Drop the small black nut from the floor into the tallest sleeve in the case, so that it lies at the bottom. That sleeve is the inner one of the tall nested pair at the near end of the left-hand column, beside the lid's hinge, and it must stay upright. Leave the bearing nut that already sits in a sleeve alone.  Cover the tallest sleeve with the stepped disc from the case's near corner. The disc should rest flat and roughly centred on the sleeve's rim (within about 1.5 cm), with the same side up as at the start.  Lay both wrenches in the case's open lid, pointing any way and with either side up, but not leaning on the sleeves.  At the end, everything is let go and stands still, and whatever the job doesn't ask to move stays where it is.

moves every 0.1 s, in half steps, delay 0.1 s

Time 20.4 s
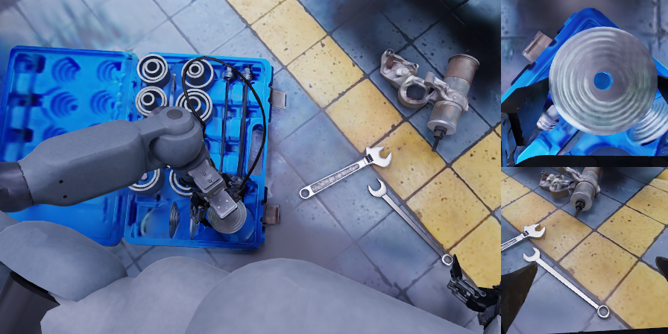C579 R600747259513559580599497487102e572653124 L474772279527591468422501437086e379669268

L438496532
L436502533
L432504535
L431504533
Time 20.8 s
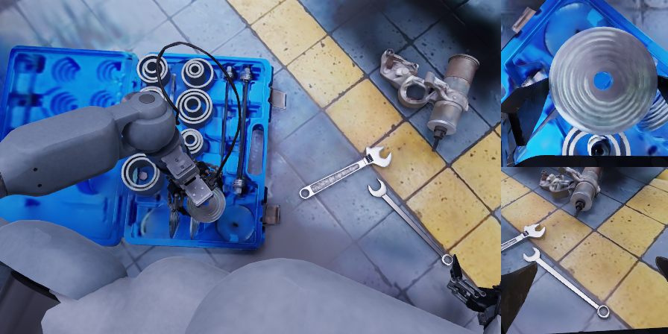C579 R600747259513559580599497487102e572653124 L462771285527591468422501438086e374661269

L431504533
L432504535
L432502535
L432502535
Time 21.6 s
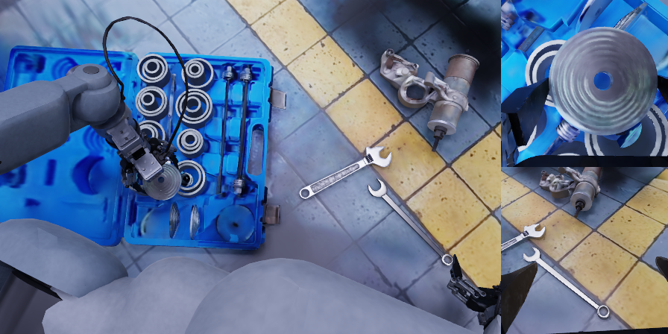C579 R600747259513559580599497487102e572653124 L437771297527591468422501438086e369650269

L463506520e497498493
L463508515
L458508519
L468504516
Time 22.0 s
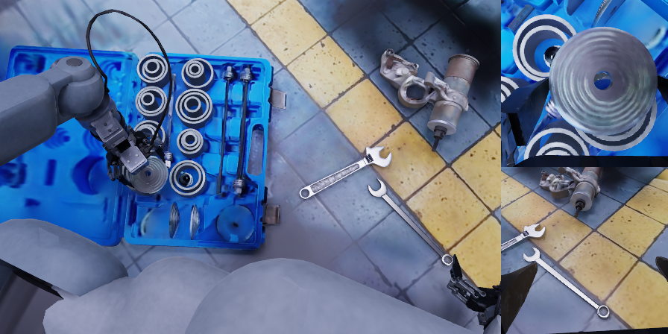C579 R600747259513559580599497487102e572653124 L431772300527591468422501438086e368650269

L479510513
L487514510
L490516508
L492516506
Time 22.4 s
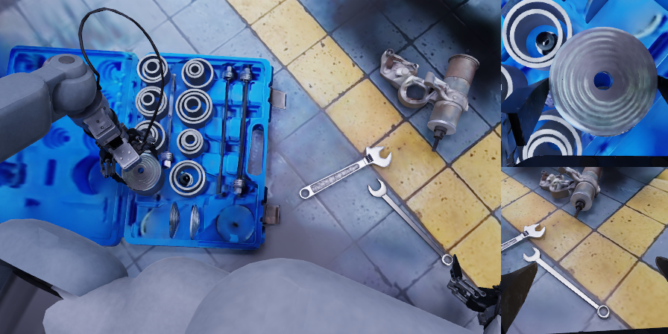C579 R600747259513559580599497487102e572653124 L428774301527591468422501437086e369651269

L492516506
L490514506
L492512508
L494508507502500499517
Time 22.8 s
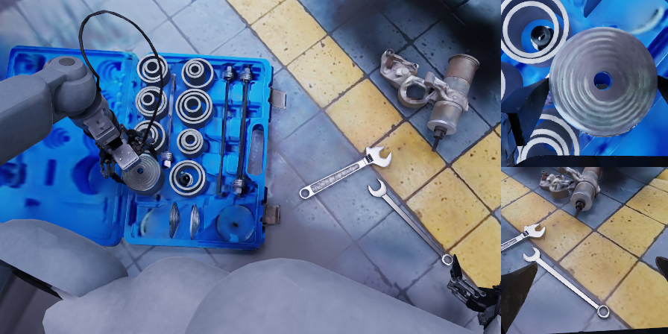C579 R600747259513559580599497487102e572653124 L427777302527591468422501437086e369652269

L495504504502500499517
L494502502500500500515
L492502501501500502506
L492502501
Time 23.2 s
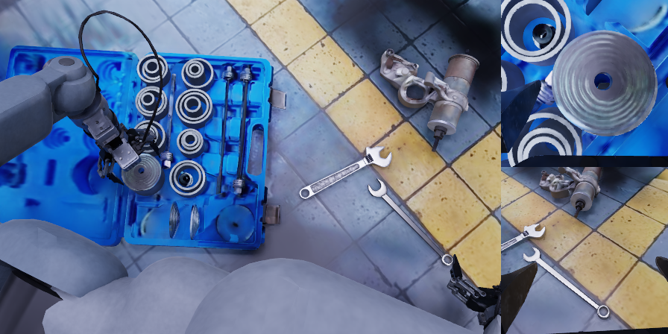C579 R600747259513559580599497487102e572653124 L427777302528591468422502437100e370653269

L494502500
L494502500
L494502500
L496500500
L496500500
L496500500
L496500500
L496500500
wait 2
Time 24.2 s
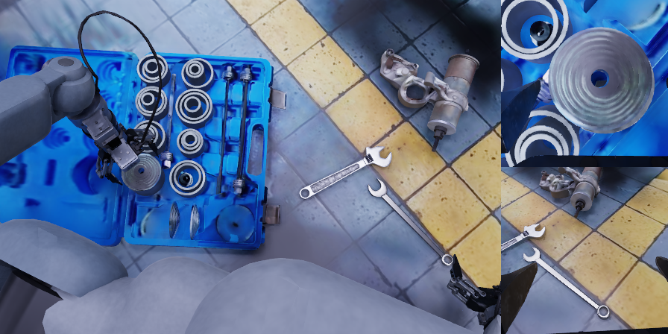C579 R600747259513559580599497487102e572653124 L427777302527591469422502437100e369651269

hold
L503472501
L507442501
L532448504500500500496
L556470500
L577484498498498496492
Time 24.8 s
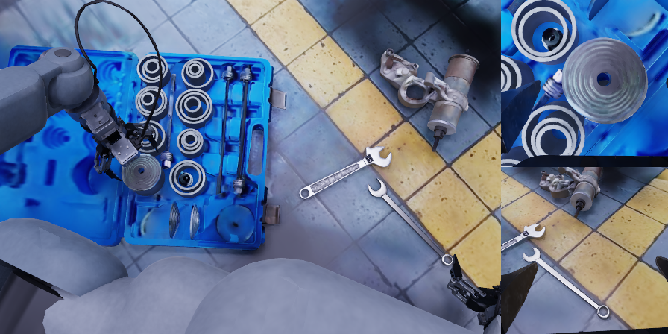C579 R600747259513559580599497487102e572653124 L431769303526591469423501436098e368649270

L578490505500498496494
L576492505498498496491
L575492504499498498493
L576492505501498497491
